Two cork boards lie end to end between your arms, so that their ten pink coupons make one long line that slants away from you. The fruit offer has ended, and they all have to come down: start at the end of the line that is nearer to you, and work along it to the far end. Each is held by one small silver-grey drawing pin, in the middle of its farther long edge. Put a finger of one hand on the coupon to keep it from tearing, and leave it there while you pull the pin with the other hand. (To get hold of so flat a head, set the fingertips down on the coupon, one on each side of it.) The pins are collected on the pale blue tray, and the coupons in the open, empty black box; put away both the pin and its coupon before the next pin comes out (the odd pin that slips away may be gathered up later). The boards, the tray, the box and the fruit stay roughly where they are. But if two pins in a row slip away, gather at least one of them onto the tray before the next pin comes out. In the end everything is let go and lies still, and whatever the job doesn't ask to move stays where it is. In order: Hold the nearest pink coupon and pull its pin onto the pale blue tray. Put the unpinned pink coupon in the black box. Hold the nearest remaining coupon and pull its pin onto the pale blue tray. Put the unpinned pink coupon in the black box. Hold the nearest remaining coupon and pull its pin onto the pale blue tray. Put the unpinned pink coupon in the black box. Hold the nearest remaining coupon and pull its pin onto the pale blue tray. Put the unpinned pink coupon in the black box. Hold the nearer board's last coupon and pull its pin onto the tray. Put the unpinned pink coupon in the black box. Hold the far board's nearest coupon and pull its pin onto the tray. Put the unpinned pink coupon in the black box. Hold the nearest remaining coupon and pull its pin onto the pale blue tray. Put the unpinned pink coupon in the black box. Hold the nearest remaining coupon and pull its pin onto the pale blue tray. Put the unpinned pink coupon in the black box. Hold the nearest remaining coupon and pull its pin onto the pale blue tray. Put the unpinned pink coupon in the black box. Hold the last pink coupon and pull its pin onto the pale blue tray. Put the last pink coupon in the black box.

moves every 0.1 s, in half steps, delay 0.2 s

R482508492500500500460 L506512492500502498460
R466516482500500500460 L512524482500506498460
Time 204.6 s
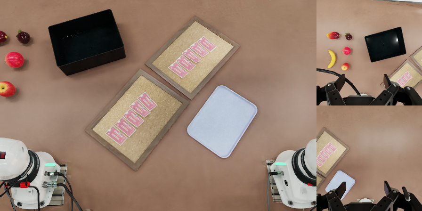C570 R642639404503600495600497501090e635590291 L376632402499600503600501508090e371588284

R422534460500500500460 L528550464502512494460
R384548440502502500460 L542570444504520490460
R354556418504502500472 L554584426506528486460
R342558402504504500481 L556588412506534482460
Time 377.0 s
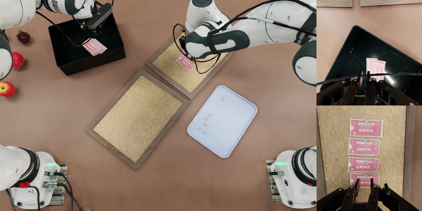C570 R534749400500600500574500433029e600617324 L434727419506600499437502422000e392606320

L690514474484456456500e522532528
L696518480482452452500e522538534
L698524482482450450500
L696536484480450448500
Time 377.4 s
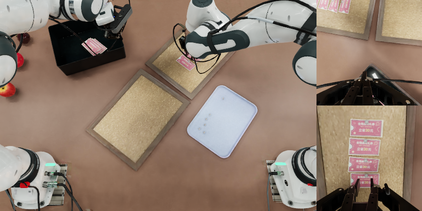C570 R534749400500600500574500433029e600617324 L458727411523597494451506413000e396607319

L694548486480448448500
L690562488480450450500
L686572490480452452500
L670580500480458456500
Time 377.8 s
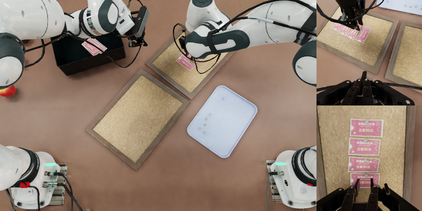C570 R534749400500600500574500433029e600617324 L489731403550586495477508403000e400612323

L656582510484462460500
L628578524488470468500
L606572532490476474500
L578556536492482480500e524596548
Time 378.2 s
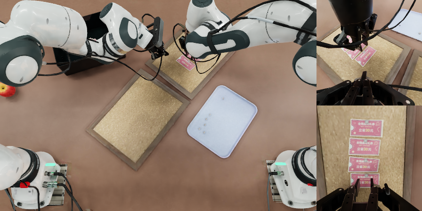C570 R534749400500600500574500433029e600617324 L511742398565576499495503400000e406622329

L560542538494488484500e520578536
L540526536496490488500
L526518532498492490500
L518512526498492492500
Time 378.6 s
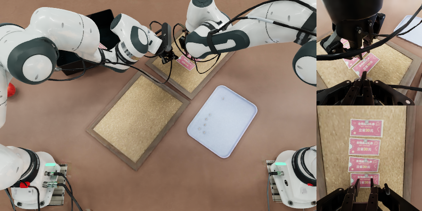C570 R534749400500600500574500433029e600617324 L519748399568573500500501400000e409631334

L516512520498494494500
L514512518498494494500
L514514518498494494500
L512514514498494494500
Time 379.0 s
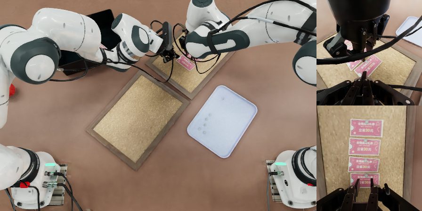C570 R534749400500600500574500433029e600617324 L520748401569572501500501400000e409633335

L510512512498496496500
L506508508
L504502504
L502496500
